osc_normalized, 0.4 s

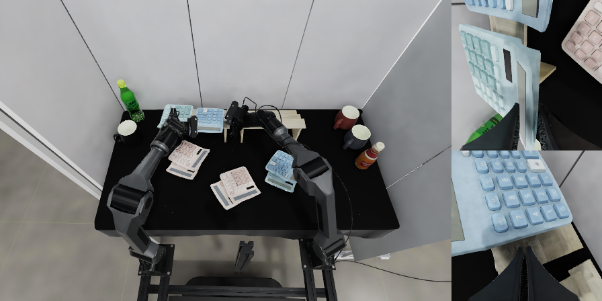R 505 16 131, 45 59 -67, 88 -43 21, 0. L 451 239 178, 59 19 -79, -81 7 -58, 16. Camera -128 41 985, 50 -1 -87, -3 -100 -1

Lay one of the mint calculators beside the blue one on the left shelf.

[0.002, -0.001, -0.002, -0.003, -0.001, 0.000, 1.00, 0.002, -0.001, -0.003, 0.000, 0.000, 0.000, 1.00]
